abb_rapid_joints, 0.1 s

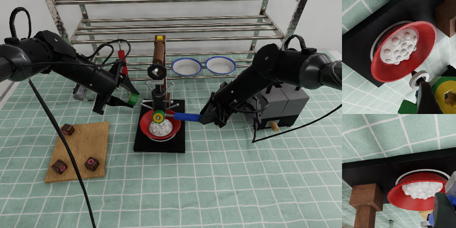R joints 19 111 -81 35 51 106, 386 -70 107, 15 52 -84, -96 27 0, 20. L joints -6 109 -86 -42 56 -44, 428 126 144, 22 -60 -77, 75 -40 53, 31. Camera 0 29 528, 69 -2 -72, -3 -100 -1
T_ROB_R: MoveAbsJ [19.0,111.2,-81.4,34.6,50.8,105.7], vmax, fine, tool0;
T_ROB_R: g_MoveTo 19.9;
T_ROB_L: MoveAbsJ [-6.0,109.2,-85.8,-42.2,56.2,-43.5], vmax, fine, tool0;
T_ROB_L: g_MoveTo 31.5;

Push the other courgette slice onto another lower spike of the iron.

T_ROB_R: g_MoveTo 0.0;
T_ROB_L: MoveAbsJ [-6.3,108.8,-85.0,-42.3,55.3,-43.9], vmax, fine, tool0;
T_ROB_L: g_MoveTo 25.5;
